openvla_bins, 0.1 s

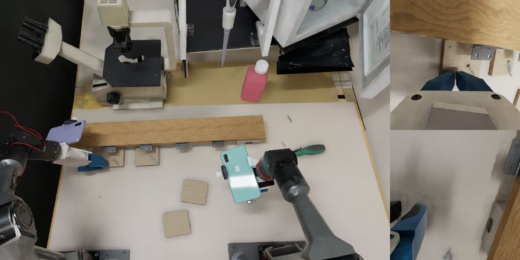R 195 167 949, -9 30 95, -25 -93 27, 18. L -309 117 977, 52 17 84, 83 -35 -44, 2. Camera 973, 1 -38 -92

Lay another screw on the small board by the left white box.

132 129 128 127 128 124 39 128 128 128 128 128 128 6
